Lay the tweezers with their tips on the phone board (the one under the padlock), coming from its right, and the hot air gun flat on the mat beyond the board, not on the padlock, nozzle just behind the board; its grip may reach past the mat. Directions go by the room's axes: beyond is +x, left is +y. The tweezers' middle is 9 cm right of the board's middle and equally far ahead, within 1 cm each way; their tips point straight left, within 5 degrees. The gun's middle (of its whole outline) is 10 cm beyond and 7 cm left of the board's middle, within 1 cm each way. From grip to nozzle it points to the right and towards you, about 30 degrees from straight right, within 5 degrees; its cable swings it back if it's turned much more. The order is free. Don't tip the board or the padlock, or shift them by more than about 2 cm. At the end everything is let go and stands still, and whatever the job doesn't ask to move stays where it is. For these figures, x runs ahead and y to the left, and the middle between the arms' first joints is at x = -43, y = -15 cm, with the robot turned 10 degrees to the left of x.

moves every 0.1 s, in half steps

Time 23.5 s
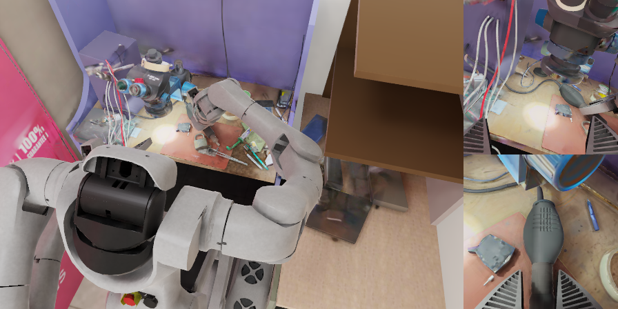C554 R473742465484584552583483553041e538674365 L422713419521540589595470491120e399666258

R534432470500494500507
R553432451500486500507e590462489
R564446452501486498512e601456482
R560460470501490498510
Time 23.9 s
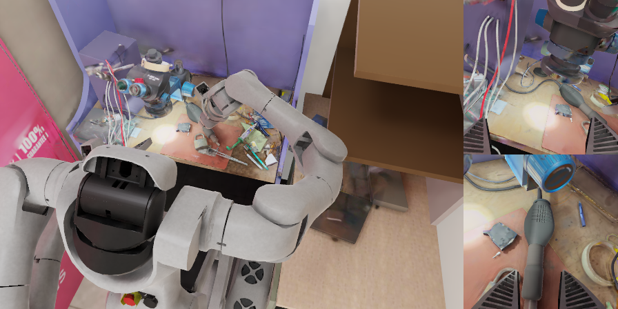C554 R482728456480584551579483559052e553668363 L422713419521540589595470491120e399666258

R543472474502492499506
R535480474500492500500e556466483
R527484485e547460490
R523480494502498499506
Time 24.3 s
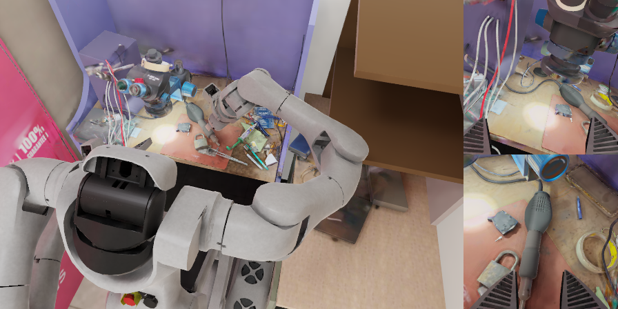C554 R487726451478584549576483563054e562663360 L422713419521540589595470491120e399666258

R517482493502496499506
R513490488
R514490492500496500500e530462494
R511490493e532456496
